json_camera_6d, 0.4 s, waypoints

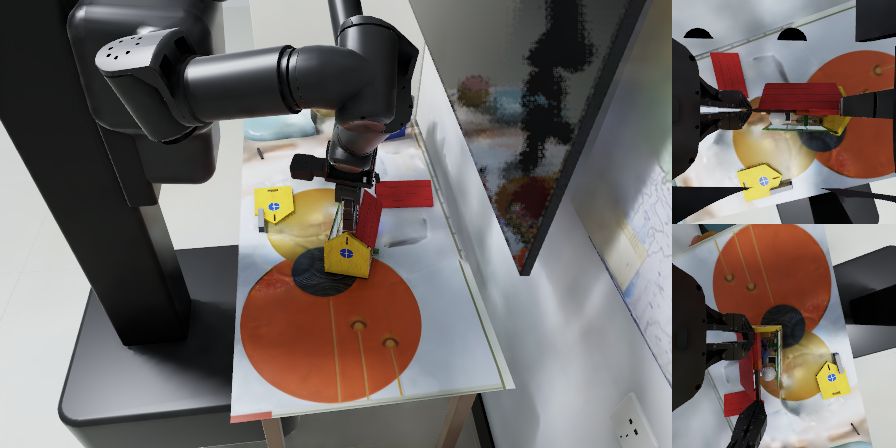R 34 1 1204, 2 58 81, 19 -80 57, 15. L 66 -116 1358, 0 69 72, -98 -15 14, 4. Camera 1032, 0 -70 -71
{"right": {"position": [0.034, 0.001, 1.204], "rotation": [-0.981, -0.146, 0.129, 0.194, -0.798, 0.571], "gripper": 0.015}, "left": {"position": [0.066, -0.116, 1.358], "rotation": [-0.202, 0.705, -0.680, -0.979, -0.146, 0.139], "gripper": 0.004}}

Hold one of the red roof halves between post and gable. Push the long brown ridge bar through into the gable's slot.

{"right": {"position": [0.035, -0.001, 1.205], "rotation": [-0.981, -0.142, 0.134, 0.193, -0.804, 0.562], "gripper": 0.000}, "left": {"position": [0.066, -0.115, 1.356], "rotation": [-0.198, 0.702, -0.684, -0.980, -0.144, 0.136], "gripper": 0.000}}
